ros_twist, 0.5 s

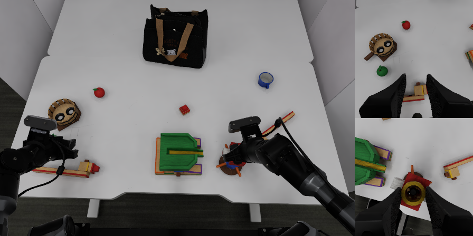R 240 -190 155, 34 10 -94, 29 -96 0, 42. L 241 321 180, 57 -11 -81, -19 -98 0, 35. Camera -3 -9 848, 44 1 -90, 3 -100 0

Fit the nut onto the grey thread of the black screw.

right_twist: {linear: {x: 0.000, y: 0.001, z: -0.007}, angular: {x: 0.00, y: 0.00, z: 0.00}}
right_gripper: {position: 0.000}
left_twist: {linear: {x: 0.000, y: 0.000, z: 0.000}, angular: {x: 0.00, y: 0.00, z: 0.00}}
left_gripper: {position: 0.036}
